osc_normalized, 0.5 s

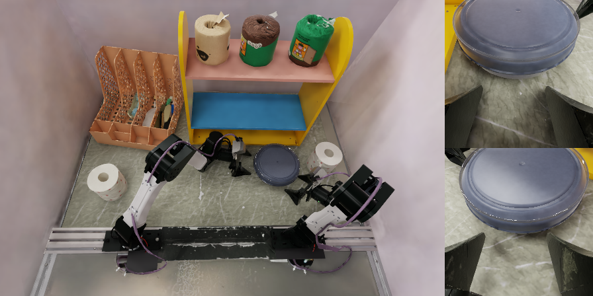R 213 -321 30, 71 67 -24, 68 -73 -4, 90. L 313 -143 20, -10 -98 -15, -99 10 2, 90. Camera -175 24 944, 52 -5 -85, -2 -100 4

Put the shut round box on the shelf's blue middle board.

[0.008, 0.011, -0.036, 0.026, -0.048, 0.019, -0.99, -0.003, -0.005, -0.002, 0.000, 0.000, 0.000, -1.00]
